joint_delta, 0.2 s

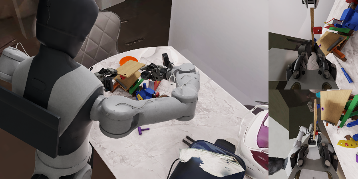R joints -4 -52 -12 -57 78 -11 70, 484 -80 237, -8 96 -26, -9 -26 -96, 23. L joints 40 -46 5 -111 127 33 -46, 434 51 206, 90 -44 -2, -14 -24 -96, 7. Camera -613 -669 1398, 60 35 -72, 50 -87 0

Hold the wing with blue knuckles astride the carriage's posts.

R500497499502500502499501 L500500500500500500500493
